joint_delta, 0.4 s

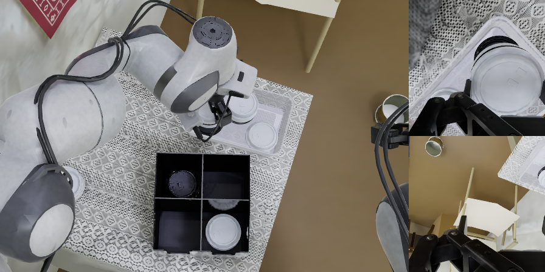R joints -4 -63 -6 -161 -3 128 -9, 351 -356 392, 48 0 -88, -3 100 -2, 88. L joints 1 31 -37 -111 24 133 16, 518 -35 106, 0 0 -100, 92 40 -1, 79. Camera 76 5 1221, 31 -2 -95, -5 -100 0

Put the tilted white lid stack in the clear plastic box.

L487528519498524526485482
